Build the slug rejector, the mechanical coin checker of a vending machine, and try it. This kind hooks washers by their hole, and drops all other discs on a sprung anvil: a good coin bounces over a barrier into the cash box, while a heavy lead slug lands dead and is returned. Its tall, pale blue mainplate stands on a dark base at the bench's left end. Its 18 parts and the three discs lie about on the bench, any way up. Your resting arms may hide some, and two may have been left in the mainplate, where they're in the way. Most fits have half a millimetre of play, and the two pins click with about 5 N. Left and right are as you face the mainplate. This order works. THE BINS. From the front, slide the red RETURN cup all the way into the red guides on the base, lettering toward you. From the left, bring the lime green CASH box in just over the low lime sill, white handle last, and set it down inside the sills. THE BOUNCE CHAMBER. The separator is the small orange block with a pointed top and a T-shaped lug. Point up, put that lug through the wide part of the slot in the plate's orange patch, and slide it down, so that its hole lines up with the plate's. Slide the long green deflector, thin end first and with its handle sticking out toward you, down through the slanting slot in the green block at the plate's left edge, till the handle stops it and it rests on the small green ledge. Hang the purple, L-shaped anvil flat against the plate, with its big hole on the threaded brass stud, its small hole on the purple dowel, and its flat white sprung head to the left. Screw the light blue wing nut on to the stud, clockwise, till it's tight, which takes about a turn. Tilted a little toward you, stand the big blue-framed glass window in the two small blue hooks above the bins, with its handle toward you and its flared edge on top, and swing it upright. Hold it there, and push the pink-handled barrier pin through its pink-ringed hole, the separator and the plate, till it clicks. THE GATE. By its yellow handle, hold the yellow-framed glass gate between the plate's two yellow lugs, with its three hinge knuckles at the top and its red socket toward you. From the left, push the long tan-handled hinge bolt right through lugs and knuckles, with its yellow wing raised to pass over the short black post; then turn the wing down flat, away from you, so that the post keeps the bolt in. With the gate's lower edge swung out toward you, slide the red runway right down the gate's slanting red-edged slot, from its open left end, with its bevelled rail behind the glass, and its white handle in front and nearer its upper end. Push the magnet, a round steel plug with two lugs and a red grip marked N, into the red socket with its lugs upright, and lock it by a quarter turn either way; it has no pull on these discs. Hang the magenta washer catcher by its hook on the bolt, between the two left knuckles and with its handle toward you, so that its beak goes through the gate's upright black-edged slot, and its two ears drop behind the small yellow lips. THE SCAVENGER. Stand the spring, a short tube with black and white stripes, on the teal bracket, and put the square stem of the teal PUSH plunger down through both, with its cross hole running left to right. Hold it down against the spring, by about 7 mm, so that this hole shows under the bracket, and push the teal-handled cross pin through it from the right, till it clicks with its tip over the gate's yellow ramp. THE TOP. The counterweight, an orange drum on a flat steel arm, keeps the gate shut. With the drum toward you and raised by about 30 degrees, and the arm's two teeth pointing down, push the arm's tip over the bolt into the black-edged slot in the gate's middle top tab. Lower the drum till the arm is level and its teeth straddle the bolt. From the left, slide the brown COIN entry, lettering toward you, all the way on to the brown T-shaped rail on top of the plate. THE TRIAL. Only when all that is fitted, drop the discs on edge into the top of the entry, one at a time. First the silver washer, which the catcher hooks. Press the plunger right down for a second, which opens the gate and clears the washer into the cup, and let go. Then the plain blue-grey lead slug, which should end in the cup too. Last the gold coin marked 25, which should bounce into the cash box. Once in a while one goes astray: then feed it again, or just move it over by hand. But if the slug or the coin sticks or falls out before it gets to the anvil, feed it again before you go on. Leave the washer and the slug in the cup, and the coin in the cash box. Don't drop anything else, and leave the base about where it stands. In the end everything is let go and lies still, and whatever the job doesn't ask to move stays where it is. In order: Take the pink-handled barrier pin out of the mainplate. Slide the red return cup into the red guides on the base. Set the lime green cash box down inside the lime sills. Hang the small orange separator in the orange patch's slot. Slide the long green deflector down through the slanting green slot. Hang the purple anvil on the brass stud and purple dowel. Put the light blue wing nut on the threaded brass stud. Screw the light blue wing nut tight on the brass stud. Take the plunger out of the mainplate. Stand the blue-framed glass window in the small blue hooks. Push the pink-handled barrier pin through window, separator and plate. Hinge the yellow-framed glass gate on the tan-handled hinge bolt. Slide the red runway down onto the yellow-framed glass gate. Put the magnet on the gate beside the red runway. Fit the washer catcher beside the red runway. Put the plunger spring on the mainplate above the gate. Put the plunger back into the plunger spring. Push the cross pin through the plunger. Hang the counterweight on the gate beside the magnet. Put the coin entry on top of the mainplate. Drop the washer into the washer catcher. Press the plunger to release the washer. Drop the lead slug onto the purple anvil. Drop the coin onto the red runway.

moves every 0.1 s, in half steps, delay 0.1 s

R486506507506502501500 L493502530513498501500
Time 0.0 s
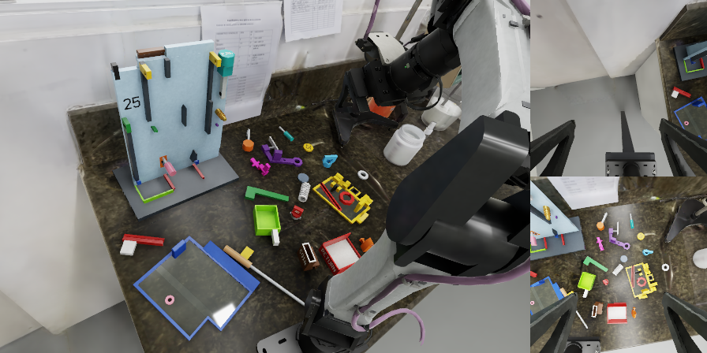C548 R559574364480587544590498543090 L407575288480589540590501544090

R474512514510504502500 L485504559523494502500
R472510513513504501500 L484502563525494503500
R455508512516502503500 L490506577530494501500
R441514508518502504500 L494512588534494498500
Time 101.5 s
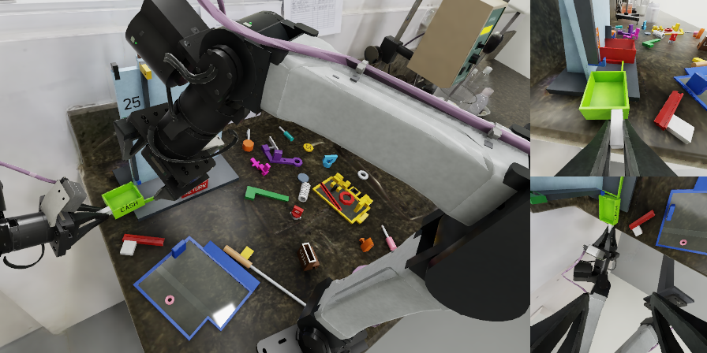C548 R474589317450587504571543444065 L446643334570536561567495426012

L506498516503498508490
L506498516503498508490
L506498516503498508490
L506498516503498508490
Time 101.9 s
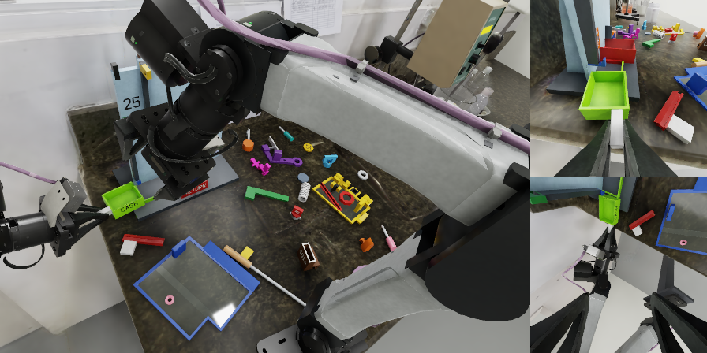C548 R474589317450587504571543444065 L446643334570536561567495426012

L502496510502498510490
L497496505504498511490
L497496505504498511490
L495494502504498511490
L489494499502496510490
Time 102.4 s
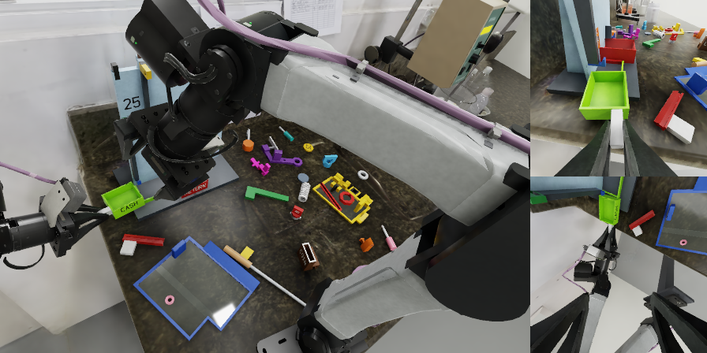C548 R474589317450587504571543444065 L446644334570536562567496426012

L485492504502496510490
L482490509502496510490
L481488511502496510490
L483488512502496510490
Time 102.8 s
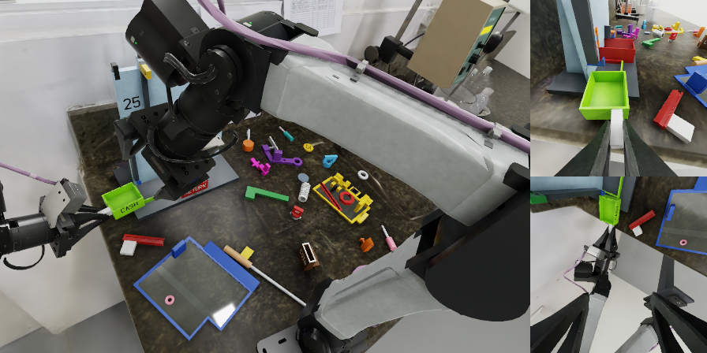C548 R474589317450587504571543444065 L446644334570536561567497426012

L484488510502496510490
L484488510500496509490
L484488510500496509490
L486488511501494507490
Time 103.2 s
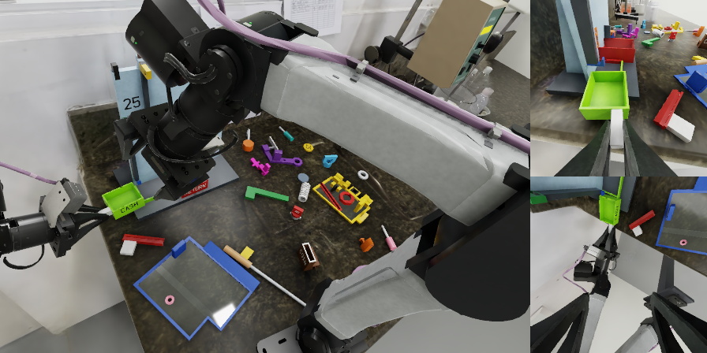C548 R474589317450587504571543444065 L446643334570537561567496425012

L486490511503494508490
L489492510504496506490
L492492507
L496492505
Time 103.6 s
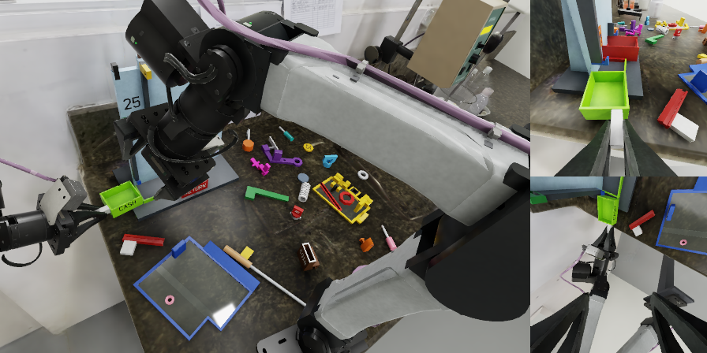C548 R474589317450587504571543444065 L445643335568539562568498427012

L496492505
L498494504
L498494504
L499496502
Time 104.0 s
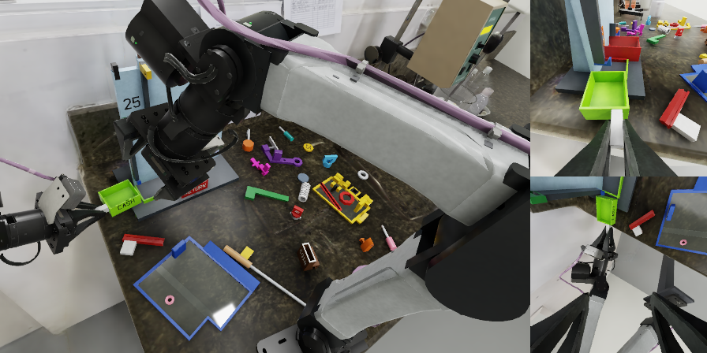C548 R474589317450587504571543444065 L444643335567539563569499427012

hold
hold
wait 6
L504498502
L504496502
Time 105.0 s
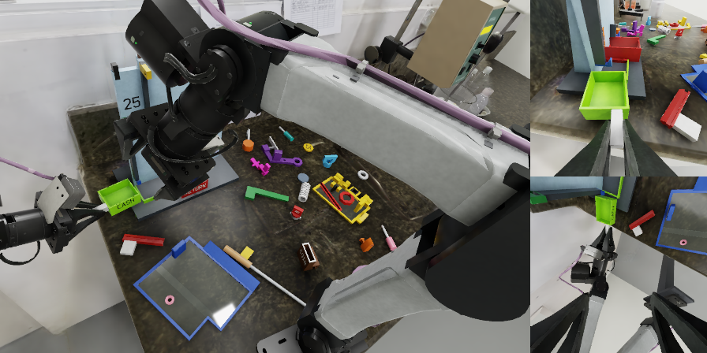C548 R474589317450587504571543444065 L444642335567539563569499427012

L505496503
L505496503
L505496503
L504496502
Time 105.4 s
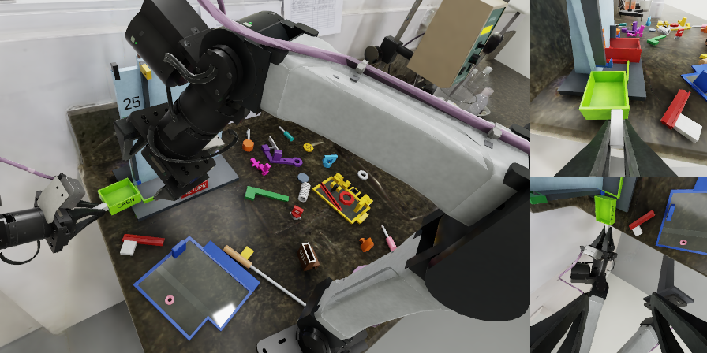C548 R474589317450587504571543444065 L444642336567539563569500427012

L504498502
L504498502
hold
hold
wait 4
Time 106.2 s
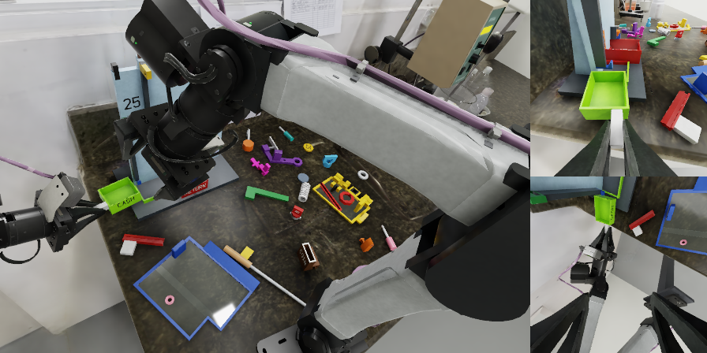C548 R474589317450587504571543444065 L444642336567539563569500427012

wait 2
L501500503
L503502504
L505502504
L505502504
L503504504
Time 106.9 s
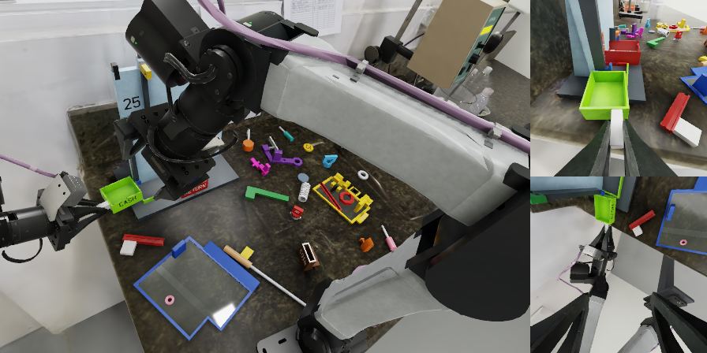C548 R474589317450587504571543444065 L445641336568538563568500427012

L501506503
L497506501
L497506501
L497506501
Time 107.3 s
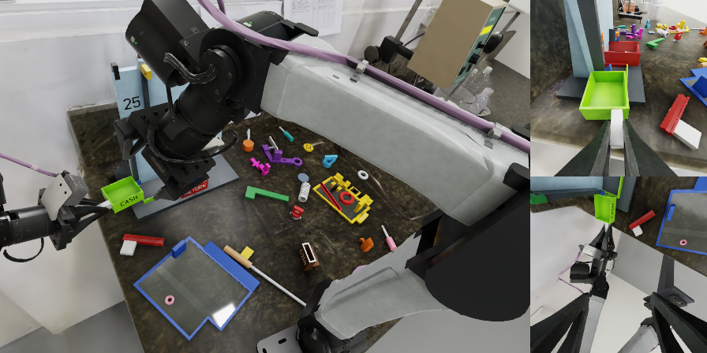C548 R474589317450587504571543444065 L445641337568538563568500427012

L497506501
L497506501
L497506501
L497506501
L500506500
L501506498
L501504498
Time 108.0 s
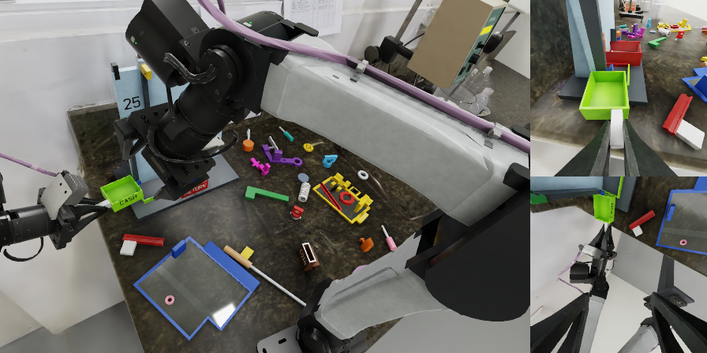C548 R474589317450587504571543444065 L445641337567538564569501427012

L501504498
L502504496
L502504496
L502504496
L501504498
L501504498
L502504496
L501504498
L501504498
L502504496
L501504498
L501504498
L501504498
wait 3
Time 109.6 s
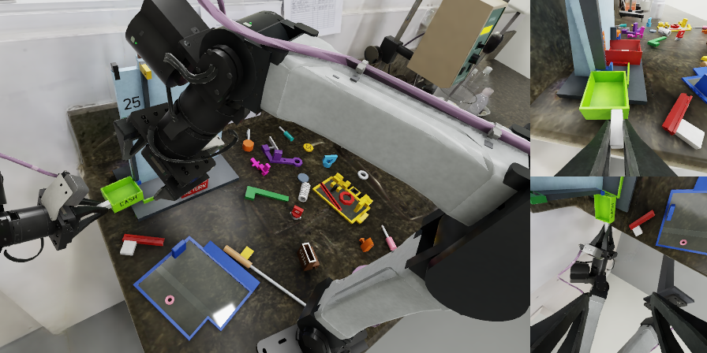C548 R474589317450587504571543444065 L445642337567539563569500427012

L503502499
L504506497
L504506495
L504506495
L505504494
L505504494
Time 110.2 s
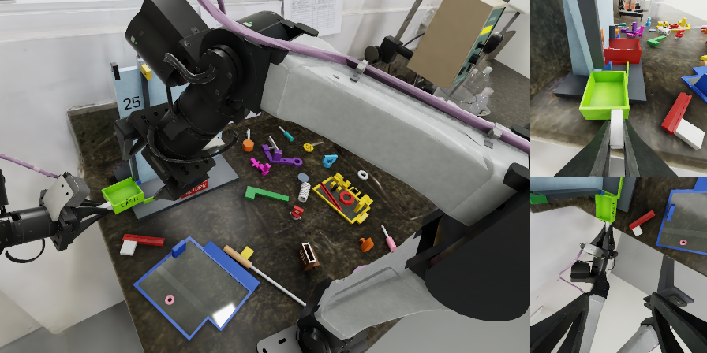C548 R474589317450587504571543444065 L446642337567539563568500427012

L505504494
L503502495
L503502495
L503504495
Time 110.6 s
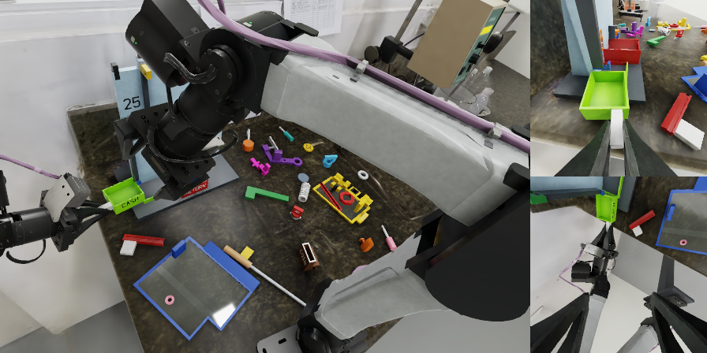C548 R474589317450587504571543444065 L446643337567539563568500427012

L503504495
L503502495
L503502495
L502502496
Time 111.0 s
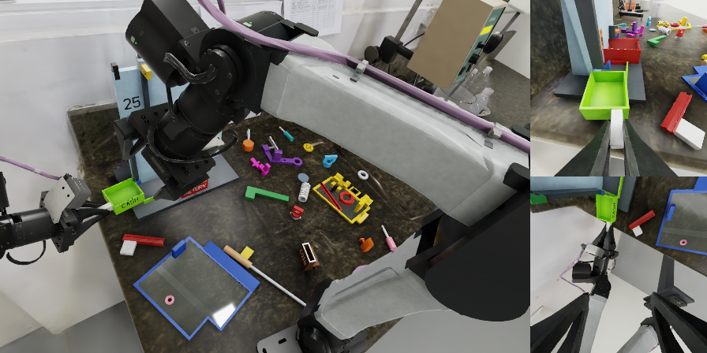C548 R474589317450587504571543444065 L446643336567539564569501428012

L502502496
L502502496
L502500496
L502500496
L502502496
L502500496
L502502496
L502502496
L502502496
L502500496
L502500496
L502502496
L502502496
L502500496
L502502496
hold
L504500500
L506500501
L507500503
L506502505500504500490
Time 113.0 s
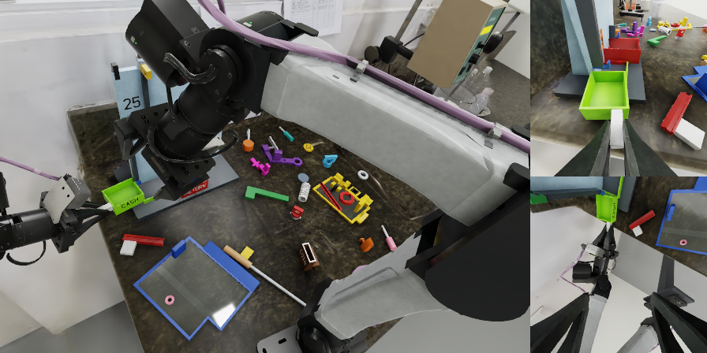C548 R474589317450587504571543444065 L446643336567539564569500428012

L505500509500510500490
L503500512500514500490
L500498518502520501490
L500502518503522499490
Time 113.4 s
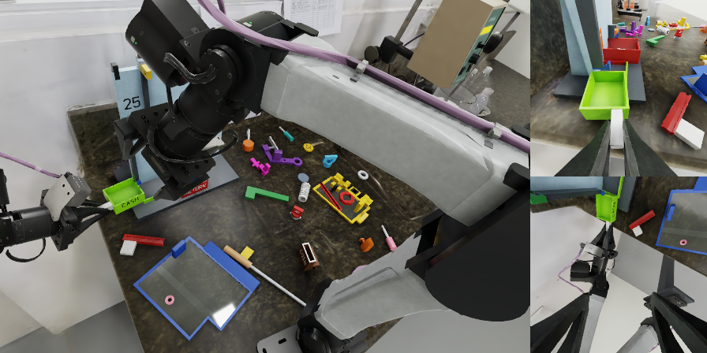C548 R474589317450587504571543444065 L446643337569539560566499425012

L499502515503522499490
L498502514503520499490
L503502512502514501490
L508502511502510501490
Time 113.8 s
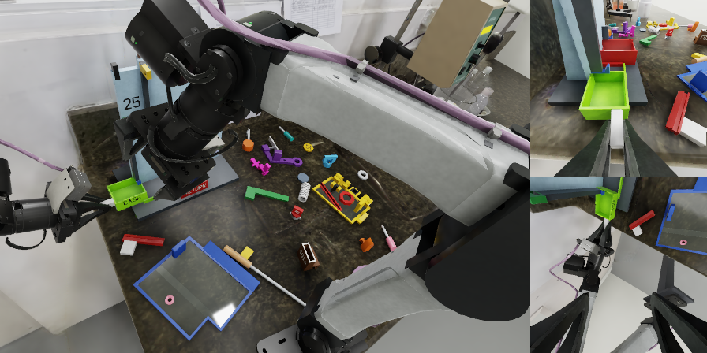C548 R474589317450587504571543444065 L446643339575539554559498419012

L513502510504504502490
L516500514504500502490
L519500516
L524500515504498502490
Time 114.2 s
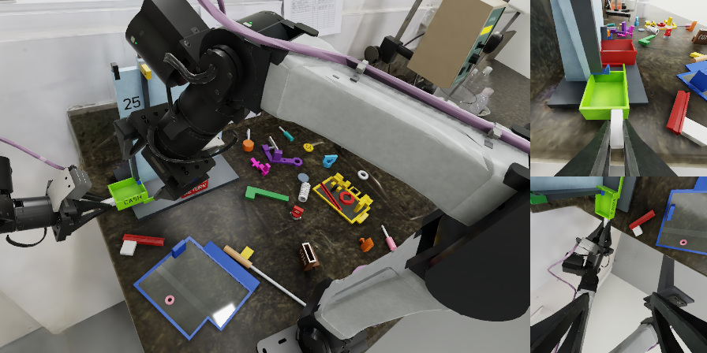C548 R474589317450587504571543444065 L447643340575539554559500419012

L523498517
L523498517502496501490
L523498517
L525498518
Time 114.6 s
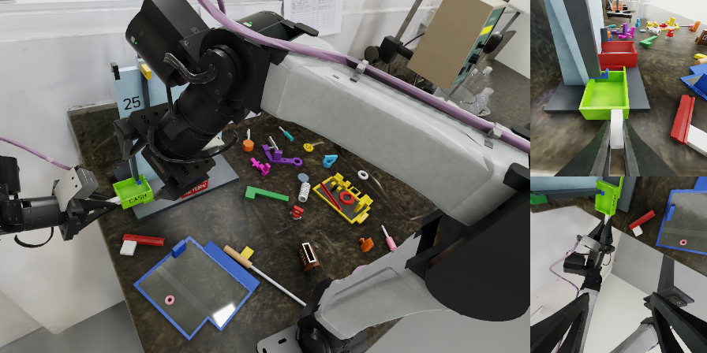C548 R474589317450587504571543444065 L449643341574538556560500420012

L522498519
L522498519
L523498517
L523500517
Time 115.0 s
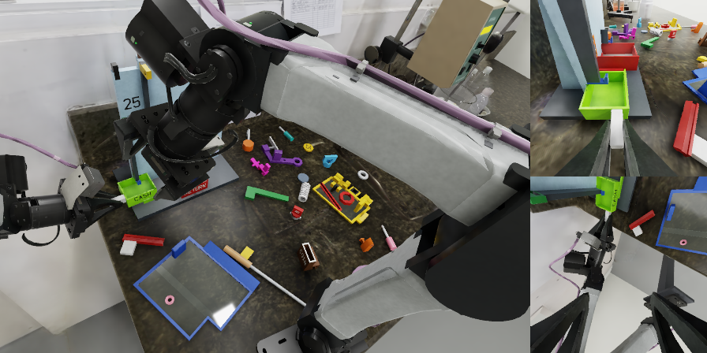C548 R474589317450587504571543444065 L451643343574538556561500420012

L523500517
L525500518
L525500518
L525500518
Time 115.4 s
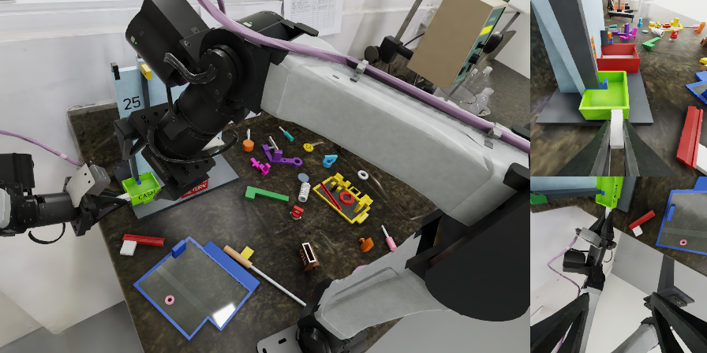C548 R474589317450587504571543444065 L453643344573539556561500421012

L526500521
L526500521
L531500523
L534500527
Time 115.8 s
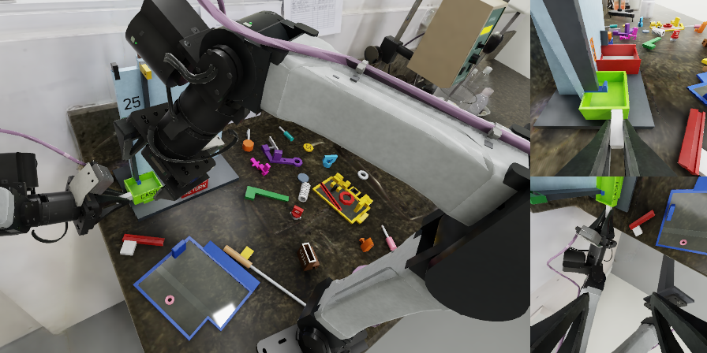C548 R474589317450587504571543444065 L453643345573539556561500421012

L500500500500500500490
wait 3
L507500503
L512500508503502499490
L514500509
L518500513
L524500515
L525502518
L529502523
L532502526
L500500500500500500490
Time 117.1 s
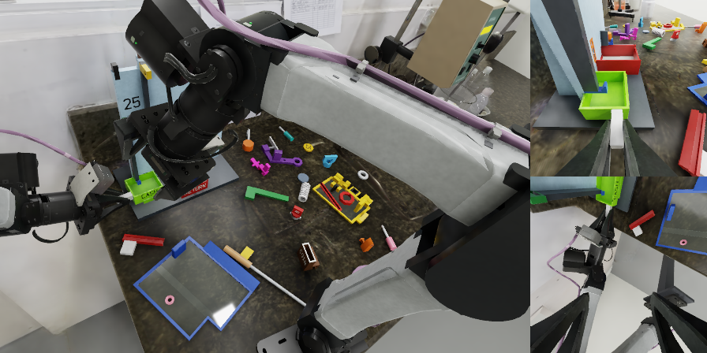C548 R474589317450587504571543444065 L454643345573539556561500421012

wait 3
L507498503
L511498505502502501490
L514498507
L517500510
L519500511
L522500515
L522500515
L520498514
L522498515
L522496515
L523498513
L523498513
L523498513
L523498513
L523498513
L523498513
L523498513
L523498513
L523498513
L523498513
L520496509504504500490
L520492505506506501490
L521494508504506500490
L524496509504504500490
L527496513504504500490
L528496515
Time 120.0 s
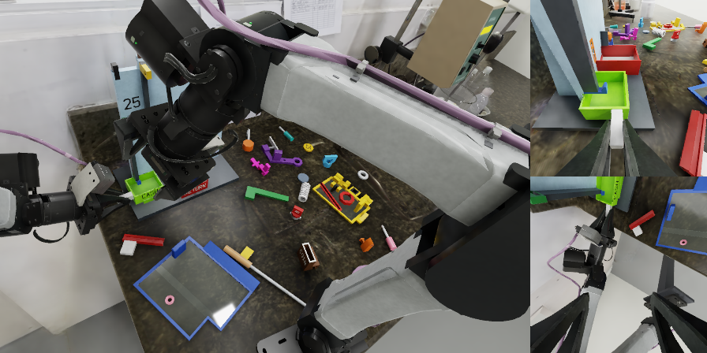C548 R474589317450587504571543444065 L454643345573539557561500421011

L528496515
L527496517
L528494515
L528494515
L528494515
L528496515
L528496515
L529496514
L529496514
L529496514
L528496515
L528496515
L531494514
L528496515
L524496511503504499490
L518498508
L513498506500502500490
L509500504
L504500500
L501500498
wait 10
L508498502
L514496504503504499490
L518494504
L524494505504506497490
L524496505501506498490
L525496507501506498490
L529496509501506498490
L532496513503506499490
L533496515
L532496517
L531494519
L532494517
L532492517
L532492517
L532494517
L532494517
L532494517
L532494517
L532494517
L532494517
L532494517
L532494517
L532494517
L520486523508502502490
L510480527512500503490
L502474529515500505490
L498472532515500505490
L499472530515500505490
L499472530515500505490
L503472532515500505490
L505472536516500503490
L509474537516500503490
L513474537514500504490
L515476538514500504490
L519478540514500504490
L522478539512500503490
L525480541512500503490
L523482540512500503490
L524482538510500502490
L524482538510500502490
L524482538510500502490
L524482538510500502490
L524482538510500502490
L524482538510500502490
L524482538510500502490
L524482538512500503490
L524482538510500502490
L513482537512498503508
L505482536514498504500
L499482535515496505500
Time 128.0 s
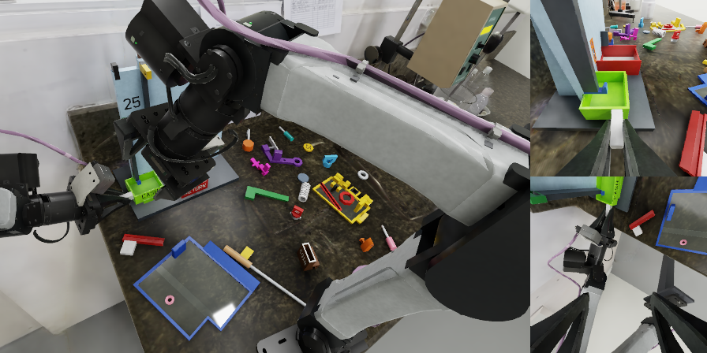C548 R474589317450587504571543444065 L454643345573539557562500421012

L494482532515496505500
L498480532517498506500
L502478534517500506500
L504478533517500506500
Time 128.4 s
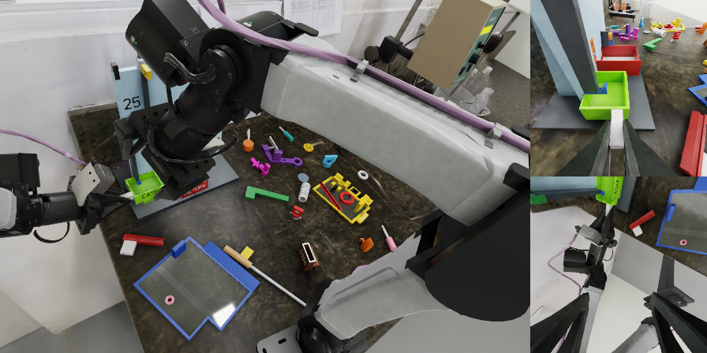C548 R474589317450587504571543444065 L454643345572539557562500421012

L507478532515500505500
L509478533515500505500
L511478534515502505500
L511478534515502505500
L513480535515502505500
L513480535516502503500
L513480535516502503500
L513480535516502503500
L513478535515502505500
L511478534515502505500
L511480534515502505500
L511480534515502505500
L512480532515502505500
L503474537517500506509
L495470540521498508500
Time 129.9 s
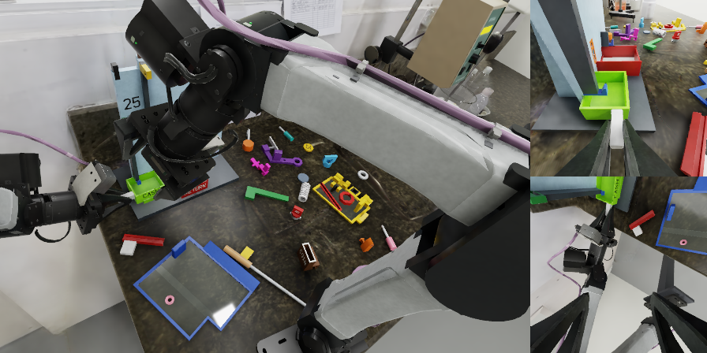C548 R474589317450587504571543444065 L454643345572539557562500421012

L495468544523498508500
L495464548524498509500
L501466545523500507500
L506468543522500506500
L512470541520502505500
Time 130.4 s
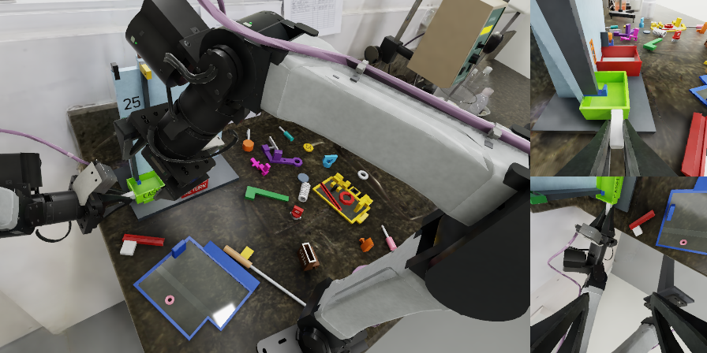C548 R474589317450587504571543444065 L454643345572539557562501421012

L515472538519502502500
L512472541518502504500
L506472543520500505500
L503470546522498506500
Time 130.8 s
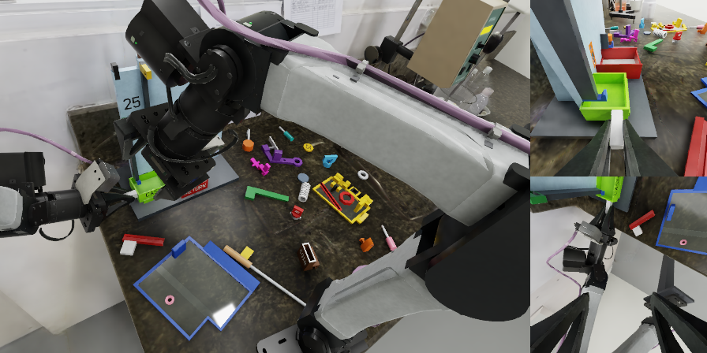C548 R474589317450587504571543444065 L456642346572539557562501421012

L495470548521496508500
L498474543517496506500
L501478540515498505500
L499480539515498505500
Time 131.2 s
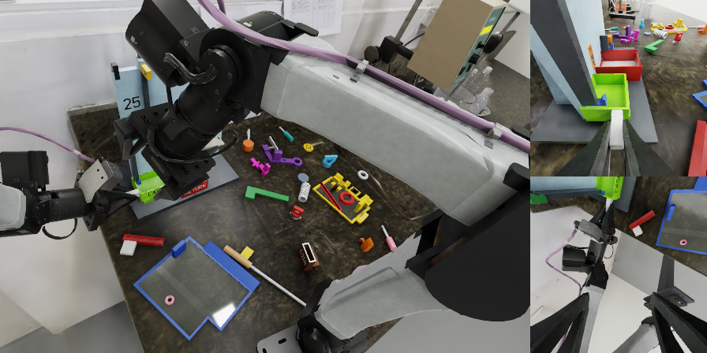C548 R474589317450587504571543444065 L457642347572539557562501421012

L497478539515498505500
L496478536517498506500
L496478536517498506500
L496478536517498506500
L496478536517498506500
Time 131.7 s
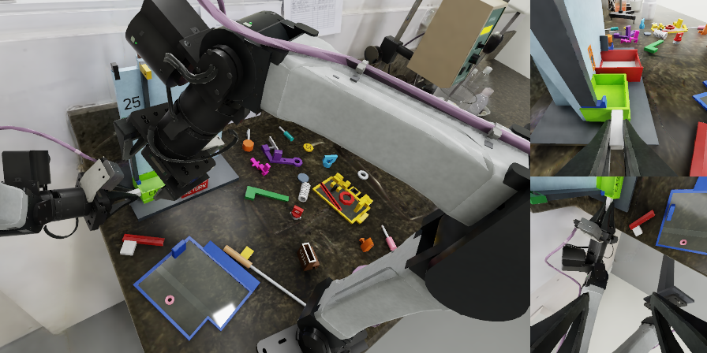C548 R474589317450587504571543444065 L457642348572539557562501421012

L493480534515498505500
L487482527515496505500
L488482525515496505500
L488482525515496505500
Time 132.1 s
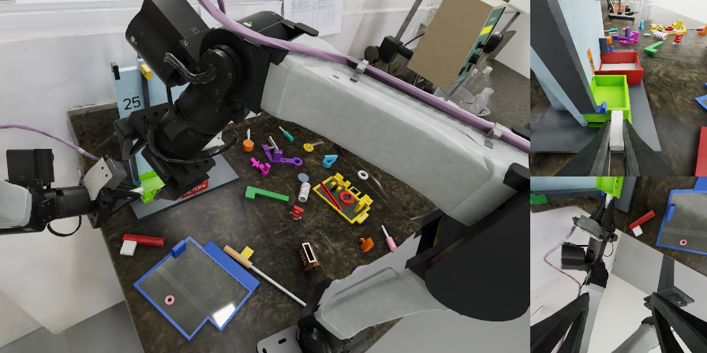C548 R474589317450587504571543444065 L458642348573538557561501421012

L488482525515496505500
L487484518512498503500
L488486512510498502500
L487488509508500502500
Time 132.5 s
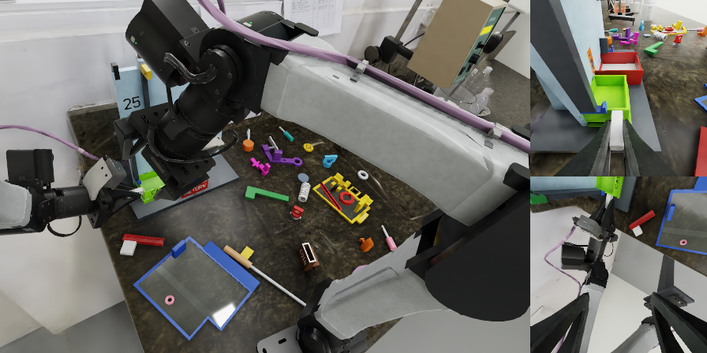C548 R474589317450587504571543444065 L458642348573538557561501421012

L489490508508500502500
L489494508508500502500
L491498509506500501500
L494500508506500501500
L494502508505500503500
L495504506
L497504507
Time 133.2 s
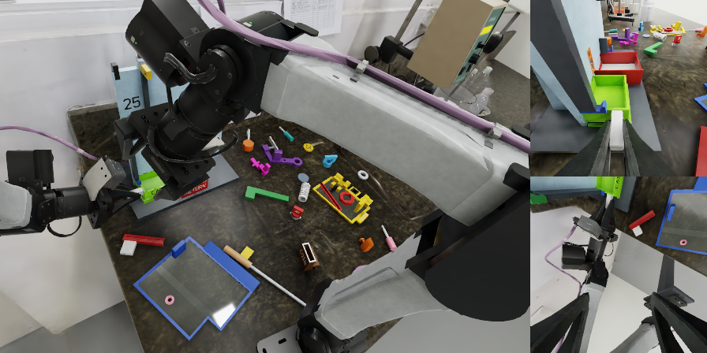C548 R474589317450587504571543444065 L458642348574537557561501421012

L497504507
L497504507
L497504507
L497502507
L497502507
L497502507
L497502507
L497502507
L497500507
L497500507
L494498504504498502500
L490496502503500499500
L492498503
L494500504
L490502502503498499515
L488502501502498501515
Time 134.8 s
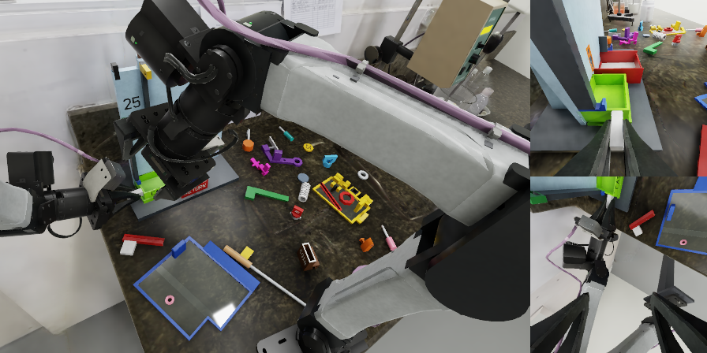C548 R474589317450587504571543444065 L458643348574537557561501421018

L490500502502498501508
L491500500
L493500501
L494500499
L494502499
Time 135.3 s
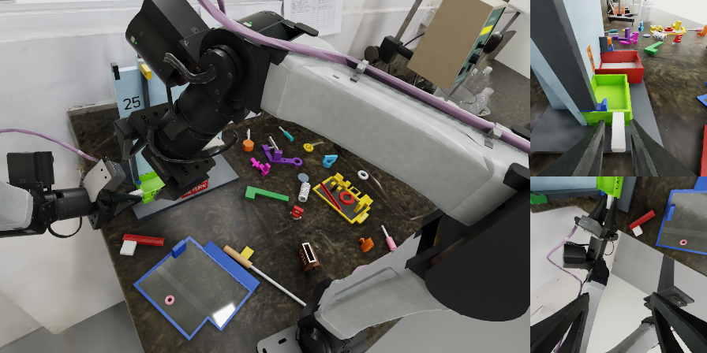C548 R474589317450587504571543444065 L458643349574536557561502421026

L494502499
L494502499
L494502499
L492502498
L495504497
L495504497
L495502497
L496502498
L499502497
L497502496
L499502497
L499502497
L499502497
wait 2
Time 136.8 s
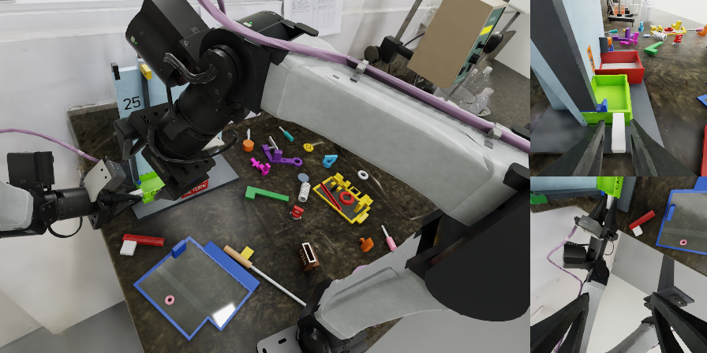C548 R474589317450587504571543444065 L458643349574536557561502421026

hold
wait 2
R523490513503486495500
R543482527506472492500
R558474547511466492500
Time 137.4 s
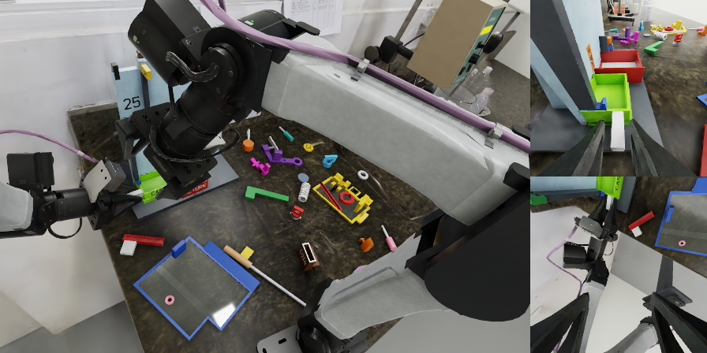C548 R477587319451587503573543447065 L458643349573536557561501421026

R559478552511464494500
R557486549511462494500
R555494548511464496500
R555500548511466501500
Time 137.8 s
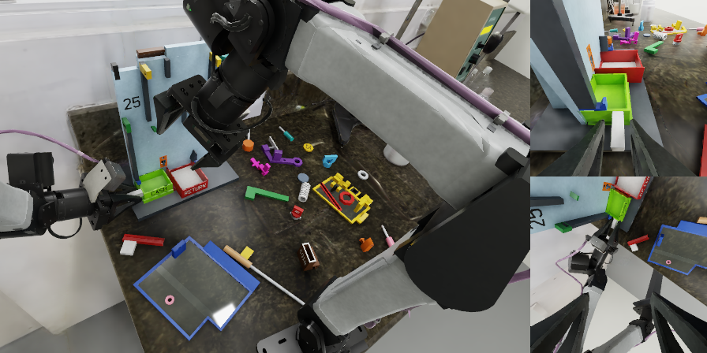C548 R488583332452588504580545460065 L458643349573536557561501421026

R556502550513468501500
R538502533510472502500
R537504530511472505500
R544508534511474505500
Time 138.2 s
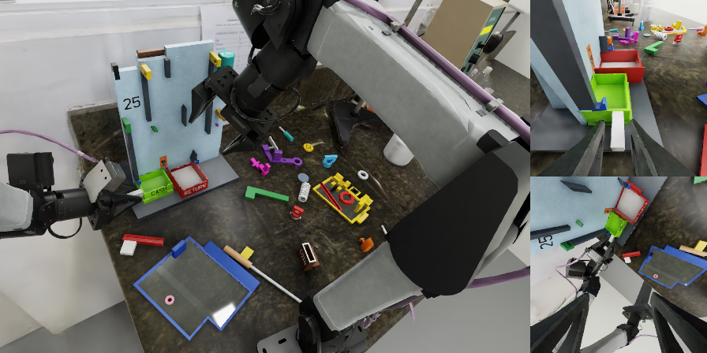C548 R496584340451587505583548470065 L458643349573536557561501421026

R557514542513476506500
R543516531509480504500
R542524524507478503500
R547528522508476506500
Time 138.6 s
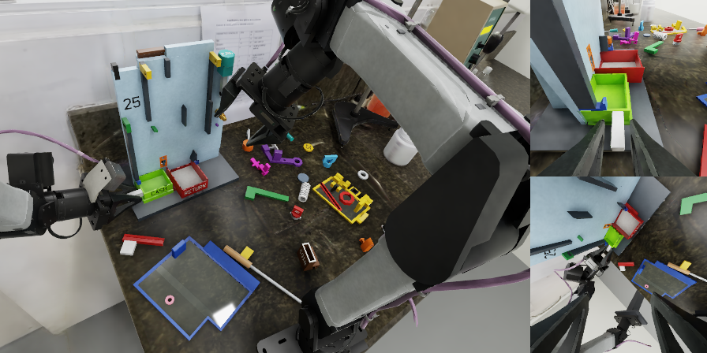C548 R504585346450586508583551478065 L458643349573536557561501421026

R562534529510476507500
R547528522508480506500
R543528518510478507500
R547528518514478509500
